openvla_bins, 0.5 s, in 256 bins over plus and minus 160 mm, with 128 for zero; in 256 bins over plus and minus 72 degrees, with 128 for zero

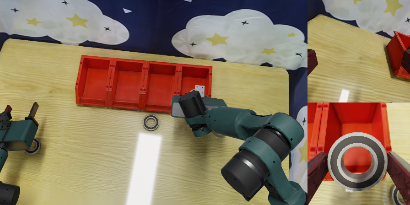R 133 -14 1144, 6 -27 96, 100 9 -3, 55. L -401 18 1121, 12 -73 67, 95 -10 -28, 86. Camera 1170, 0 -37 -93

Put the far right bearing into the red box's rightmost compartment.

120 121 133 128 128 127 129 128 128 128 128 128 128 255
